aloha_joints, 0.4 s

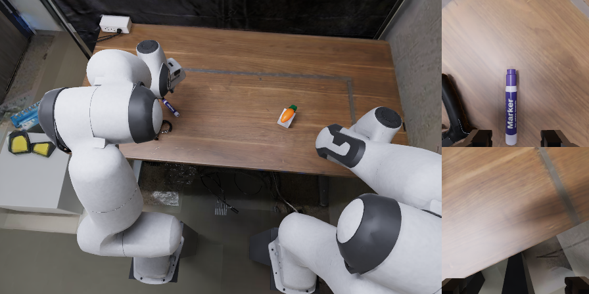R joints -21 -16 -2 -165 0 149 48, 320 -382 172, 0 0 -100, -43 -90 0, 78. L joints 2 24 2 -125 -3 150 5, 563 284 107, 2 -2 -100, 72 -70 3, 38. Camera -21 23 1046, 36 2 -93, 7 -100 1
[0.038, 0.412, 0.027, -2.184, -0.060, 2.611, 0.096, 0.49, -0.364, -0.284, -0.030, -2.886, -0.009, 2.600, 0.841, 1.00]

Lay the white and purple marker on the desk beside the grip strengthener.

[0.010, 0.396, 0.053, -2.192, -0.038, 2.586, 0.051, 0.49, -0.364, -0.284, -0.030, -2.886, -0.009, 2.600, 0.841, 1.00]
